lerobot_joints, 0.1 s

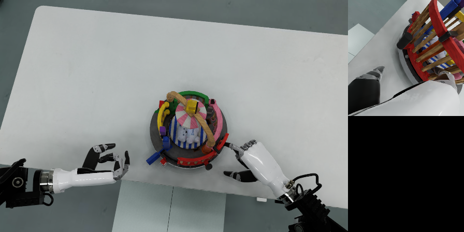R joints -2 -42 45 96 -113 -24 22, 292 -126 24, 3 86 -51, 82 27 51, 80, tips -26 116 207, -28 206 207, -39 127 163, -60 130 156, -82 134 150. L joints -9 63 -35 -108 -123 30 32, 286 161 94, 81 -32 -49, -42 -90 -12, 30, tips 28 114 189, 30 180 200, 37 127 148, 58 132 142, 80 136 135. Camera 184 -1 773, 29 4 -96, 9 -100 -1
{"right_j1.pos": -2.3, "right_j2.pos": -41.9, "right_j3.pos": 45.4, "right_j4.pos": 95.9, "right_j5.pos": -112.7, "right_j6.pos": -24.3, "right_j7.pos": 22.5, "right_grip.pos": 86, "right_thumb_x.pos": -26.3, "right_thumb_y.pos": 116.3, "right_thumb_z.pos": 206.8, "right_index_x.pos": -27.7, "right_index_y.pos": 205.9, "right_index_z.pos": 206.7, "right_middle_x.pos": -39.0, "right_middle_y.pos": 127.4, "right_middle_z.pos": 163.2, "right_ring_x.pos": -60.3, "right_ring_y.pos": 130.3, "right_ring_z.pos": 156.1, "right_little_x.pos": -81.6, "right_little_y.pos": 133.8, "right_little_z.pos": 150.4, "left_j1.pos": -8.9, "left_j2.pos": 63.3, "left_j3.pos": -35.0, "left_j4.pos": -107.6, "left_j5.pos": -123.1, "left_j6.pos": 30.0, "left_j7.pos": 32.2, "left_grip.pos": 33, "left_thumb_x.pos": 28.3, "left_thumb_y.pos": 113.7, "left_thumb_z.pos": 189.2, "left_index_x.pos": 30.1, "left_index_y.pos": 179.8, "left_index_z.pos": 199.9, "left_middle_x.pos": 36.9, "left_middle_y.pos": 127.0, "left_middle_z.pos": 148.2, "left_ring_x.pos": 58.4, "left_ring_y.pos": 132.0, "left_ring_z.pos": 141.5, "left_little_x.pos": 79.6, "left_little_y.pos": 136.0, "left_little_z.pos": 134.9}

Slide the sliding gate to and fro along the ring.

{"right_j1.pos": -4.3, "right_j2.pos": -40.4, "right_j3.pos": 44.8, "right_j4.pos": 96.2, "right_j5.pos": -114.6, "right_j6.pos": -27.3, "right_j7.pos": 21.5, "right_grip.pos": 90, "right_thumb_x.pos": -26.3, "right_thumb_y.pos": 116.3, "right_thumb_z.pos": 206.8, "right_index_x.pos": -27.9, "right_index_y.pos": 205.2, "right_index_z.pos": 207.1, "right_middle_x.pos": -38.9, "right_middle_y.pos": 127.4, "right_middle_z.pos": 163.0, "right_ring_x.pos": -60.3, "right_ring_y.pos": 130.3, "right_ring_z.pos": 156.1, "right_little_x.pos": -81.6, "right_little_y.pos": 133.8, "right_little_z.pos": 150.3, "left_j1.pos": -8.9, "left_j2.pos": 63.3, "left_j3.pos": -35.0, "left_j4.pos": -107.6, "left_j5.pos": -123.1, "left_j6.pos": 30.0, "left_j7.pos": 32.2, "left_grip.pos": 38, "left_thumb_x.pos": 28.3, "left_thumb_y.pos": 114.0, "left_thumb_z.pos": 189.2, "left_index_x.pos": 30.1, "left_index_y.pos": 179.3, "left_index_z.pos": 199.9, "left_middle_x.pos": 36.9, "left_middle_y.pos": 127.0, "left_middle_z.pos": 148.1, "left_ring_x.pos": 58.4, "left_ring_y.pos": 132.0, "left_ring_z.pos": 141.5, "left_little_x.pos": 79.5, "left_little_y.pos": 136.0, "left_little_z.pos": 134.9}
